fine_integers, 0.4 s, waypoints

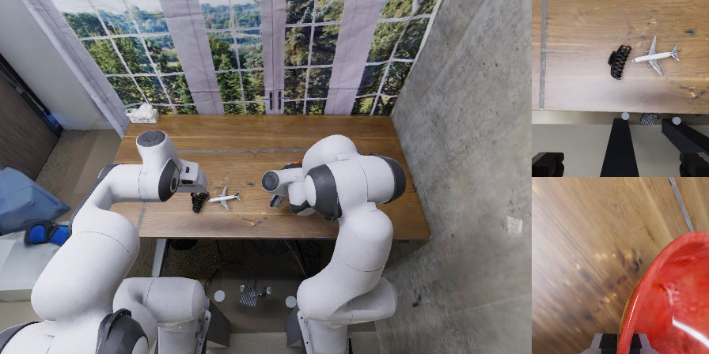R 494 -159 87, 41 -36 -84, 63 -55 54, 5. L 332 246 321, 1 1 -100, 0 -100 -1, 78. Camera -132 -32 1125, 55 -1 -83, -1 -100 1
49413,-15876,8736,23670,10803,3187,454,33184,24584,32148,-31353,-60,-126,7800

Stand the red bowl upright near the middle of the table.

57822,-3582,8760,21592,15010,4443,0,33184,24584,32148,-31353,-60,-126,7800
